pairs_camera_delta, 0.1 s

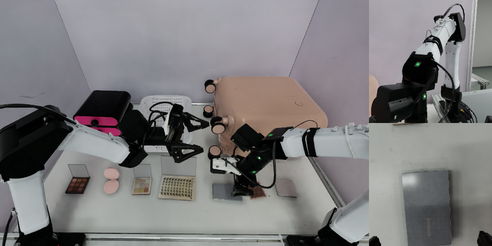R 173 211 671, -33 67 66, 12 -66 74, 87. L 48 36 513, 94 -2 -34, -25 65 -72, 91. Camera 682, 0 -75 -67

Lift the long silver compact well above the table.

R: position x=+2 y=+21 z=+17 rotation rx=+0.1 ry=-1.3 rz=-0.8 grip=+1 | L: position x=+0 y=+0 z=+0 rotation rx=-0.1 ry=-0.1 rz=+0.1 grip=+1
